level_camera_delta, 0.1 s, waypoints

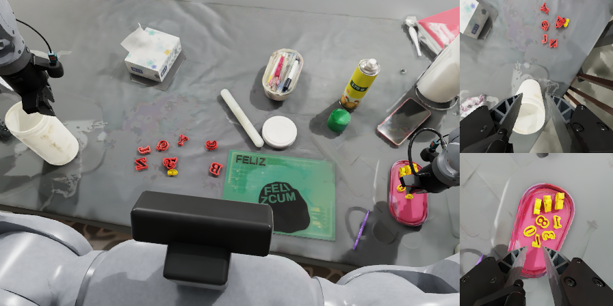R 480 827 277, 0 100 -1, 100 0 7, 24. L -409 635 414, 0 100 0, 28 0 -96, 39. Camera 864, 0 90 43, 100 0 0

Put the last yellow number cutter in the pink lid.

R478470502500498500516 L500500500500499499499
